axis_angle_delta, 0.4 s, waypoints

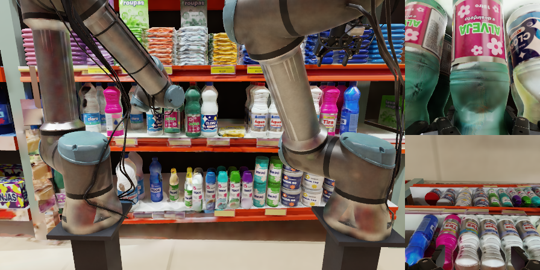R 369 -413 319, 48 -2 -88, 1 100 -2, 87. L 580 218 182, 89 -8 -45, 8 100 -3, 65. Camera -582 26 279, 97 4 -23, 4 -100 0

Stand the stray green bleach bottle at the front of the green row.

left position: 0.8 -0.2 0.1; rotation: 0.02 -1.00 0.01 7.2; gripper: 2.6
